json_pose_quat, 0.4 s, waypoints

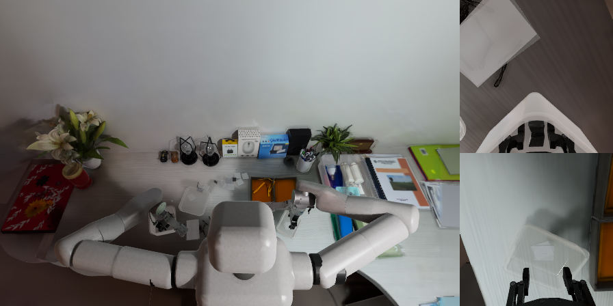R 276 -248 78, 0 0 -100, 100 -8 0, 48. L 280 351 21, 0 0 -100, -83 55 0, 32. Camera -140 40 1234, 57 0 -82, -1 -100 0
{"right": {"position": [0.276, -0.248, 0.078], "rotation": [0.003, -0.736, -0.677, 0.000], "gripper": 0.048}, "left": {"position": [0.280, 0.351, 0.021], "rotation": [0.002, 0.472, -0.882, 0.001], "gripper": 0.032}}

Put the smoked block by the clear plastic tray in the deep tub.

{"right": {"position": [0.276, -0.247, 0.078], "rotation": [0.001, -0.736, -0.677, 0.001]}, "left": {"position": [0.279, 0.352, 0.082], "rotation": [0.002, 0.472, -0.882, 0.000]}}
